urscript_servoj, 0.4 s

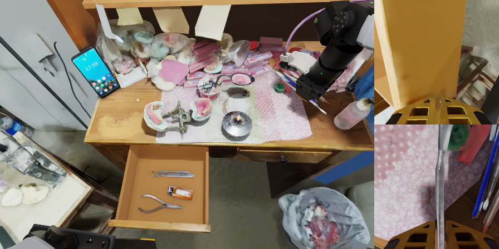R joints 7 126 107 -65 0 -42, 448 -253 223, 10 1 -99, 76 -65 7, 5. L joints -111 107 36 -39 -36 -31, 31 125 116, 64 5 -76, -76 -4 -65, 0. Camera 56 -1 707, 48 11 -87, 12 -99 -6
servoj([0.1301, 2.2022, 1.8716, -1.1346, 0.0018, -0.7325]) # right
rq_move(241) # right
servoj([-1.9408, 1.8630, 0.6253, -0.6768, -0.6216, -0.5436]) # left
rq_move(255) # left

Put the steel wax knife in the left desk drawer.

servoj([0.4077, 1.9223, 1.6146, -1.0084, 0.0009, -0.6581]) # right
rq_move(255) # right
